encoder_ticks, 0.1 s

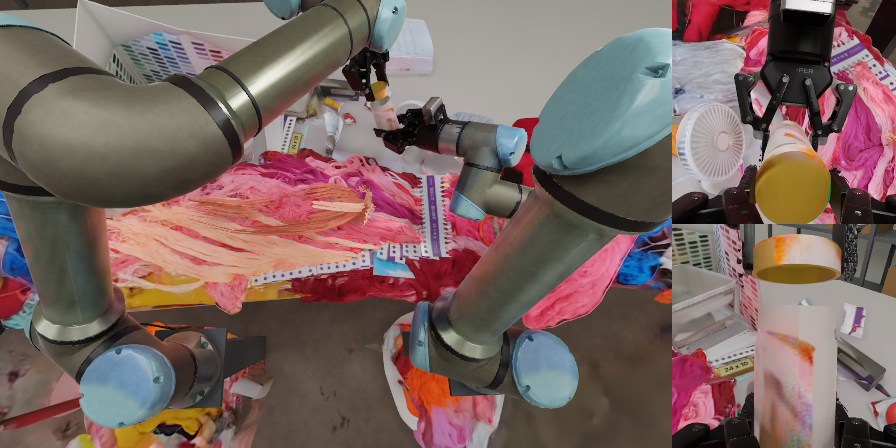R joints 72 -63 136 -196 -37 129, 561 -144 196, 56 66 -50, 77 -64 0, 51. L joints 54 -52 65 -102 -120 -90, 590 -109 290, -32 -38 -87, -81 59 4, 54. Camera 76 17 856, 32 -4 -95, -3 -100 3
2872,1334,3591,-178,1627,3519,51,2657,1454,2788,892,683,1018,54

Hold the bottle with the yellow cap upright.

2828,1292,3607,-100,1649,3454,11,2674,1481,2747,915,693,1043,13
